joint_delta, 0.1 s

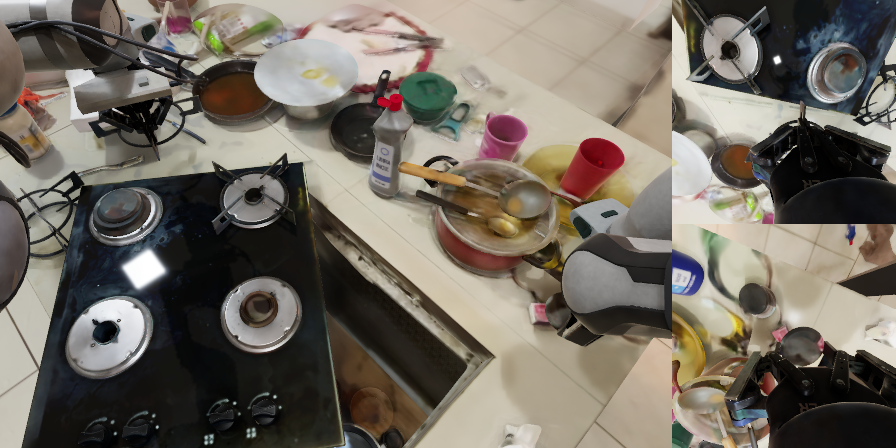R joints 3 -1 -7 -151 0 151 -69, 421 -362 91, -1 -1 -100, -91 42 1, 74. L joints -6 40 14 -78 -10 116 -14, 725 376 158, -1 -1 -100, -39 92 0, 4. Camera 148 2 748, 55 2 -84, 4 -100 0

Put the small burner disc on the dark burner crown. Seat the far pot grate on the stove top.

R520450523467501492556486 L469415522357504565429496
